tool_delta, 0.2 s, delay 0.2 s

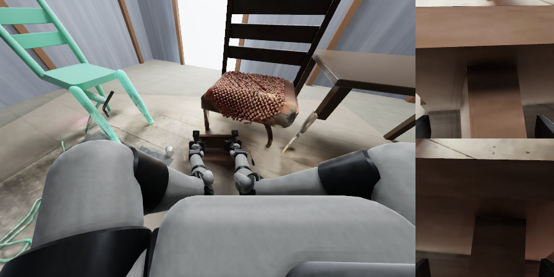R 159 658 596, -14 54 83, 99 8 11, 61. L -59 663 594, 13 54 83, 99 -8 -10, 61. Base. Camera 691, 0 72 70, 100 0 0

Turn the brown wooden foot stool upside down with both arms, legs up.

R490508494489524498494 L497500496509525503493 B500500500
